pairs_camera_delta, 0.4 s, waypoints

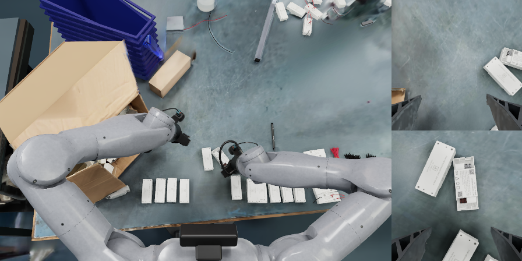R 138 129 1119, -17 11 98, 86 -48 20, 57. L -67 16 1072, 19 7 98, 82 54 -19, 61. Camera 1220, 1 -36 -93

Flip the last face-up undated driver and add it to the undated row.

R: position x=+10 y=-6 z=+0 rotation rx=+1.1 ry=-1.8 rz=-4.1 grip=+3 | L: position x=+0 y=+0 z=+0 grip=+1
